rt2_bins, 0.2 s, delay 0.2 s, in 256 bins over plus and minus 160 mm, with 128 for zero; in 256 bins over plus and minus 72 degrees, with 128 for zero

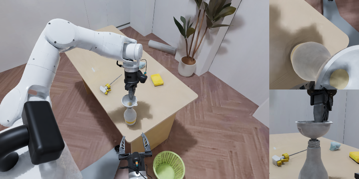R 321 39 173, 43 90 4, 90 -43 0, 84. L 427 238 203, -18 -30 -94, -75 -58 33, 5. Camera 143 -251 922, 34 55 -76, 85 -53 0

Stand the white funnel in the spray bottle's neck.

0 128 128 128 128 128 128 0 128 128 127 128 128 128 255
